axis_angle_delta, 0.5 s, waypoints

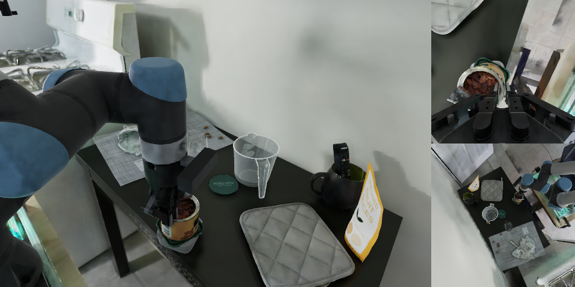R 288 -128 111, 0 0 -100, -94 -34 0, 11. Camera 100 -421 503, 61 58 -54, 71 -71 5

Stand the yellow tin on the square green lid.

position: 0.0 -0.1 0.0; rotation: 0.49 0.73 0.48 0.1; gripper: 3.0
